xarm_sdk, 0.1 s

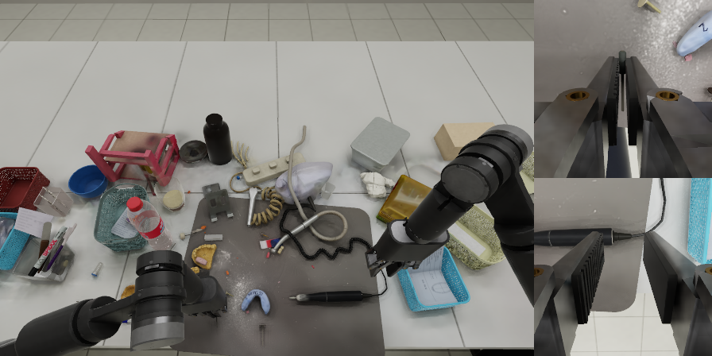R 451 -353 144, 0 -1 -100, 0 -100 1, 27. L 386 2 58, 2 -7 -100, 13 -99 7, 4. Camera 254 -114 771, 57 0 -82, 0 -100 0
right.set_servo_cartesian([450.7, -353.0, 144.1, 179.5, 0.2, 0.0])
right.set_gripper_position(311)
left.set_servo_cartesian([385.9, 2.3, 58.2, 176.0, -0.6, 7.4])
left.set_gripper_position(51)

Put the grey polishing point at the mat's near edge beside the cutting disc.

right.set_servo_cartesian([450.7, -352.9, 144.0, 179.5, 0.2, 0.0])
right.set_gripper_position(343)
left.set_servo_cartesian([362.8, -33.6, 49.7, 175.1, -0.1, 0.6])
left.set_gripper_position(0)
